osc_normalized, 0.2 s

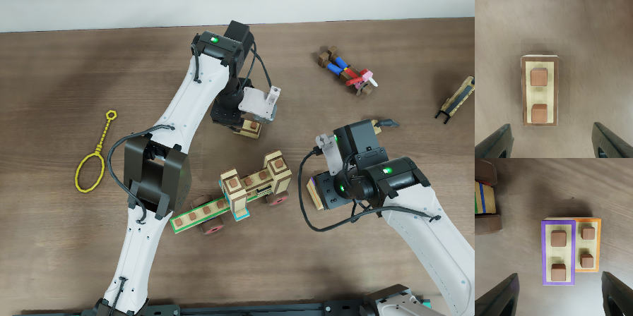R 254 -172 116, 25 10 -96, 32 -95 -2, 54. L 433 12 78, -7 -20 -98, -95 30 1, 53. Camera 29 31 896, 35 -1 -94, -3 -100 0

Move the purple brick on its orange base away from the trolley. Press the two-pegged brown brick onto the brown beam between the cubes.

[0.000, 0.000, 0.000, 0.000, 0.000, 0.000, -0.14, 0.022, -0.006, -0.027, -0.003, 0.004, -0.005, -0.14]
